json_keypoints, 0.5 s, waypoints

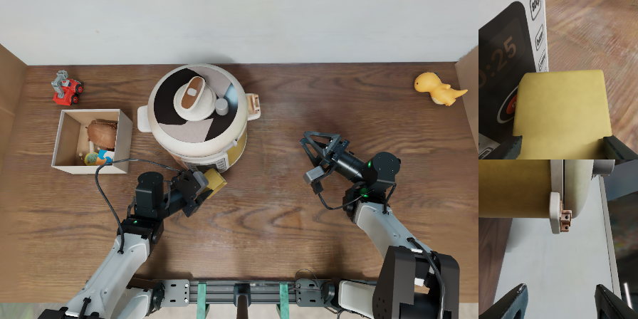R 394 -166 214, 61 79 -4, 4 2 100, 46. L 296 104 102, 49 -67 -56, -79 -61 4, 46. Camera 156 0 858, 27 1 -96, 0 -100 -1
{"right": {"points": [320.4, -261.4, 219.0, 392.3, -167.1, 181.2, 395.0, -165.8, 246.9]}, "left": {"points": [237.3, 184.7, 168.9, 270.0, 84.2, 103.3, 322.2, 124.6, 100.6]}}

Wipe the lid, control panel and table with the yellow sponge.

{"right": {"points": [320.6, -261.5, 218.9, 392.4, -167.2, 180.8, 395.2, -165.9, 247.1]}, "left": {"points": [233.1, 194.0, 133.4, 274.0, 102.9, 61.4, 315.7, 140.2, 59.6]}}
